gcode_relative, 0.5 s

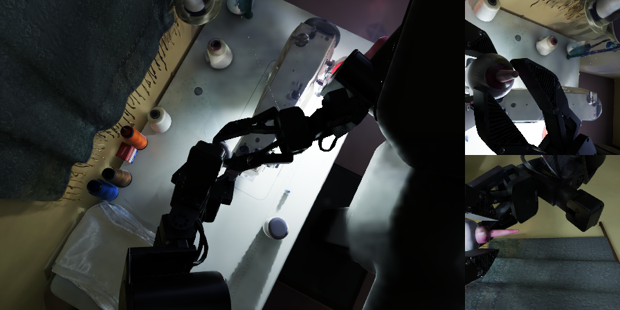R 252 50 383, 71 69 11, 70 -72 -1, 37. L 260 50 313, 10 -67 -74, -99 -10 -4, 47. Camera 179 149 1000, 8 -16 -98, -88 -47 0

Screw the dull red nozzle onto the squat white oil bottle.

T1 G91 G1 X-16.2 Y-16.6 Z8.1 A0.4 B0.0 C0.3 S45.6
T2 G91 G1 X0.7 Y-0.3 Z-0.1 A0.0 B0.0 C0.0 S1.6
